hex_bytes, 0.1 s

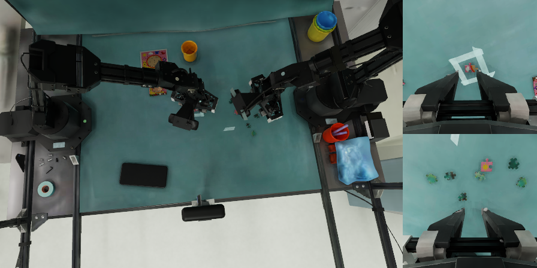R 202 821 280, 0 100 0, -39 0 92, 27. L -25 835 285, 3 100 0, -95 3 30, 30. Camera 861, -1 98 21, 100 1 0

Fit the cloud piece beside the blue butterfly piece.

80080080080080080095480280A81B7F580480088D
